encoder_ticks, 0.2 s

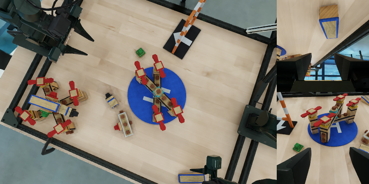R joints 1 26 25 -27 0 0, 1 -223 199, 0 88 -48, 100 0 0, 48. L joints 77 90 41 -14 38 51, 280 283 76, 19 -68 -71, 96 28 -1, 49. Camera 158 31 766, -14 -7 -99, -38 93 -1
2063,2345,2329,1736,2044,2046,48,2924,3074,2510,1886,2476,2624,49

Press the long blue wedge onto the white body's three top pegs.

2063,2345,2329,1736,2044,2046,49,2980,3032,2416,1986,2443,2556,49
